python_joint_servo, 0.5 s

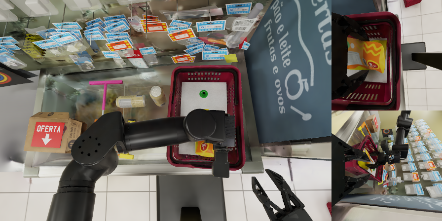R joints 77 -37 -10 -125 -25 -41 10, 216 -240 263, 89 45 -13, 44 -89 -6, 47. L joints -78 5 -99 -84 -19 -12 -80, 347 -100 143, 1 4 -100, 8 100 4, 103. Camera 296 -6 882, 24 12 -96, -1 -99 -13
right.servo_j([1.351, -0.649, -0.173, -2.175, -0.431, -0.716, 0.170])
right.gripper.move(0.047)
left.servo_j([-1.353, 0.095, -1.735, -1.464, -0.336, -0.215, -1.403])
left.gripper.move(0.103)

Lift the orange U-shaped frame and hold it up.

left.servo_j([-1.441, 0.141, -1.638, -1.597, -0.234, -0.154, -1.531])
